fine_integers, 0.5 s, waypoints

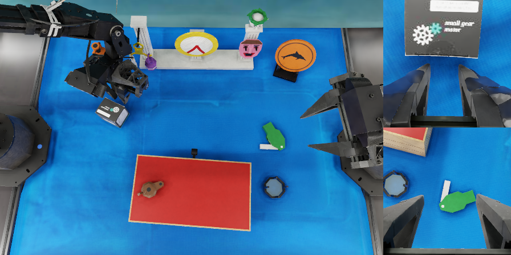R 4 -221 205, -1 57 -82, 98 18 11, 50. L 130 195 38, -36 12 -92, 41 91 -4, 26. Camera -137 -2 687, 28 1 -96, 2 -100 -1
437,-22067,20532,-16785,-20857,-6474,4992,12954,19456,3808,-5797,-26915,-652,2559

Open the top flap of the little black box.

437,-22070,20544,-16752,-20872,-6458,4998,12307,19697,3800,-5844,-26899,-663,2478
